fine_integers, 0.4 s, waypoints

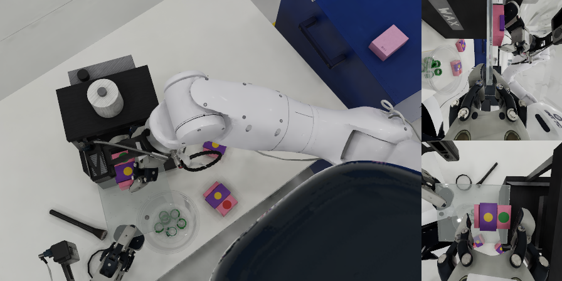R 481 31 208, 22 54 -81, 93 -36 1, 88. L 385 99 180, 43 -90 0, 0 0 100, 9. Camera 207 51 1052, 24 -20 -95, -65 -76 0
48096,3053,20770,-22333,-15306,-7259,8792,38509,9878,17991,15422,3527,3519,875

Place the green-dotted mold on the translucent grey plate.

45829,2616,24531,-22811,-14591,-7898,8882,38503,9879,17975,15417,3521,3529,0
